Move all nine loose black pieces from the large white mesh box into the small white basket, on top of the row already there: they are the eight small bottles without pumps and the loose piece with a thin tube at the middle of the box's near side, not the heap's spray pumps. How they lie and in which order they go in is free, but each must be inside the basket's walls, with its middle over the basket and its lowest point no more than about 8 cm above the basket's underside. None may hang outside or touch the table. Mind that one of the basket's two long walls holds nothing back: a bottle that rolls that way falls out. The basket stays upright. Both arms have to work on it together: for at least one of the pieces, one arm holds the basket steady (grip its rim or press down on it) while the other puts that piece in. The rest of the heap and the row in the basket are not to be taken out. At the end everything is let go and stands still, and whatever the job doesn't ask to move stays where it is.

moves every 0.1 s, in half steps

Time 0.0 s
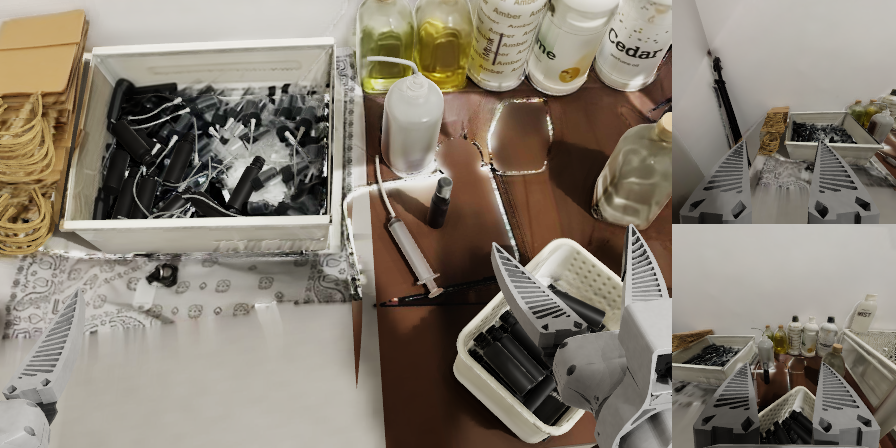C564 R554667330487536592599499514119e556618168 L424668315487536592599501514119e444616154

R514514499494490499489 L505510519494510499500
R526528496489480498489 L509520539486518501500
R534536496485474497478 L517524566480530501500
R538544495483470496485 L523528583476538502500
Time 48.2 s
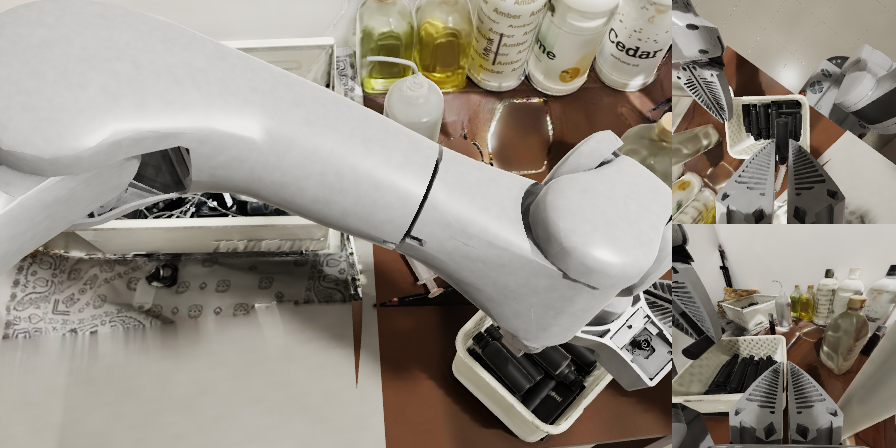C564 R581698329440552560573506568005e600638200 L551690311507599510427512432020e469571305

R499504496 L538584462498492499490
R500506498 L515580478
R500506498 L502564491
R499504496 L503550493
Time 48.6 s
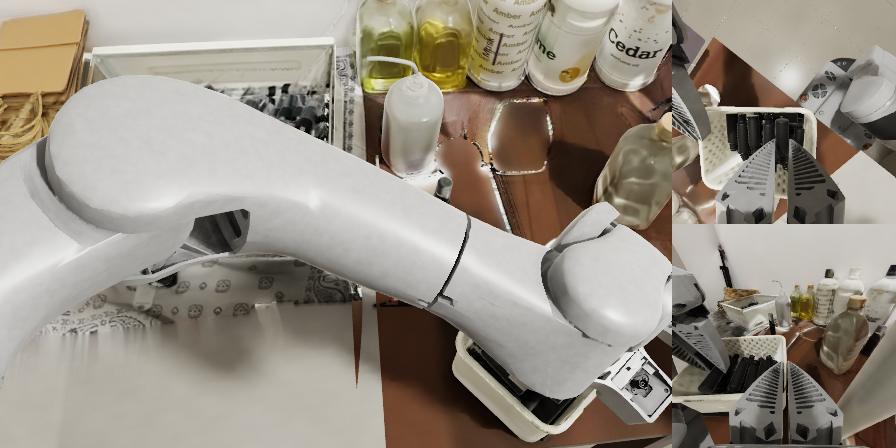C564 R581698329440552560573506568005e600638200 L553704308507599510429512430020e475582303

R499504496 L511534502
R499504496 L516522507
R499504496 L513508505498502500515
R499506496 L506502499498502500515
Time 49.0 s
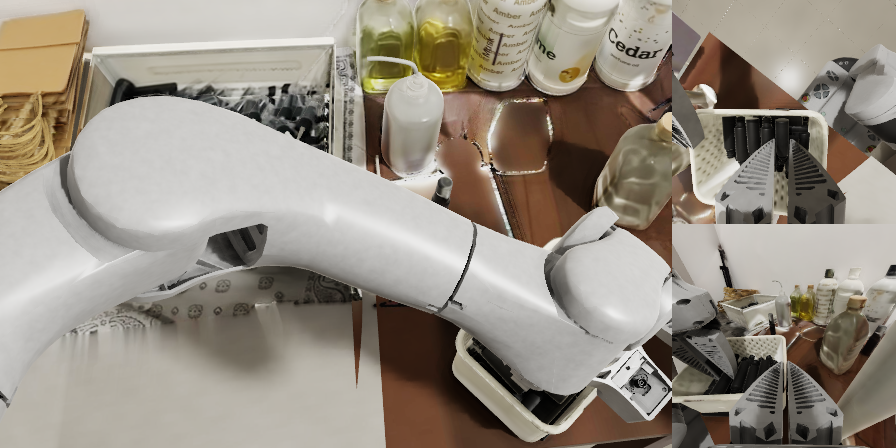C564 R581698329440552560573506568005e600638200 L555708309507599509429512430027e477585302

R500506498 L501500498500500500512e496512501
R500504498 Le496512501
R499504496 L501500494
R499504496
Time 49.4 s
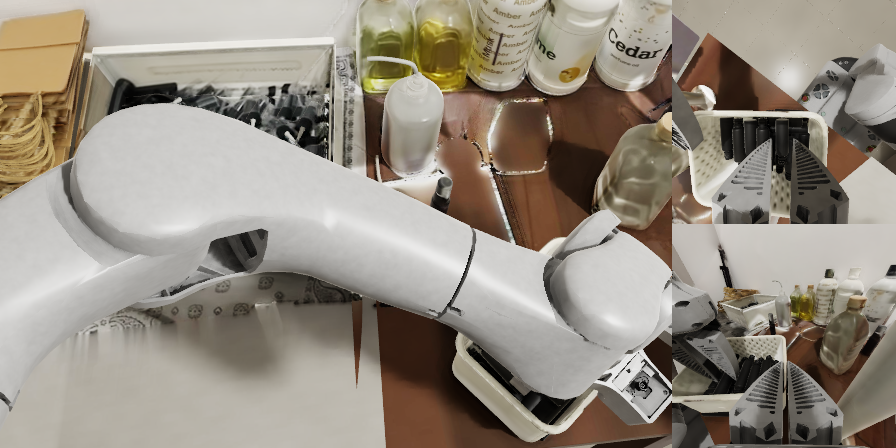C564 R581698329440552560573506568005e600638200 L555709309507599510429512431033e477586302

R499504496
R499506496
R500506498
R500504498
R499504496
R499504496
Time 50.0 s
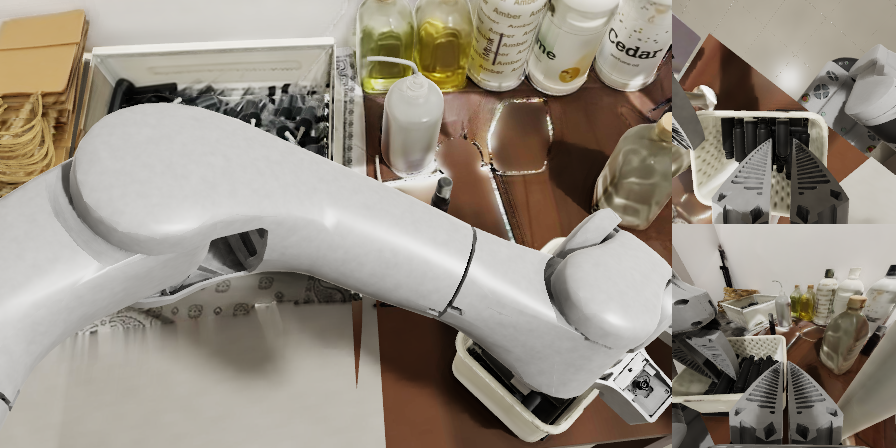C564 R581698329440552560573506568005e600638200 L556708309507599510429512431033e476586303

R499504496
R499506496 L498478499
R500506498 L497458497
R500504498 L483428506
R499504496 L468406512
